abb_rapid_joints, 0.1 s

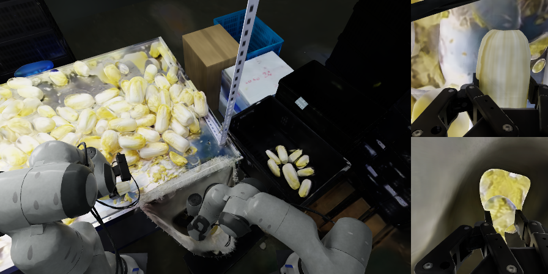R joints 54 90 1 -83 3 173 79, 308 80 -376, -1 3 -100, 46 89 2, 33. L joints -61 4 68 -165 -16 166 -88, 341 433 32, 0 0 -100, -93 -37 0, 57. Camera -85 31 1121, 55 -1 -84, -2 -100 0
T_ROB_R: MoveAbsJ [54.2,89.6,1.3,-82.6,3.3,172.8,79.1], vmax, fine, tool0;
T_ROB_R: g_MoveTo 33.1;
T_ROB_L: MoveAbsJ [-61.3,4.1,67.9,-164.8,-16.4,165.8,-88.3], vmax, fine, tool0;
T_ROB_L: g_MoveTo 56.7;

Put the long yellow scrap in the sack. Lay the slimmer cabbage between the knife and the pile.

T_ROB_R: MoveAbsJ [54.0,89.4,1.6,-82.9,3.3,172.9,78.9], vmax, fine, tool0;
T_ROB_R: g_MoveTo 0.2;
T_ROB_L: MoveAbsJ [-61.4,4.1,67.9,-164.8,-16.3,165.8,-88.3], vmax, fine, tool0;
T_ROB_L: g_MoveTo 17.1;
